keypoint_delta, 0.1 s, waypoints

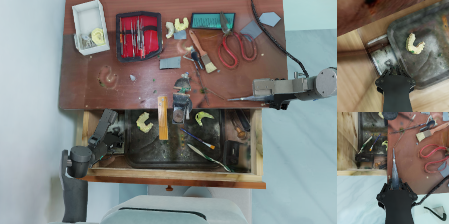R 170 929 190, -43 90 8, -3 -10 99, 25. L -342 1094 94, 17 91 37, 91 0 -41, 13. Camera 952, -14 98 16, 99 14 0

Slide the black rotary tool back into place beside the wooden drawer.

R498501499499502491503500517 L500500500504500498495500501
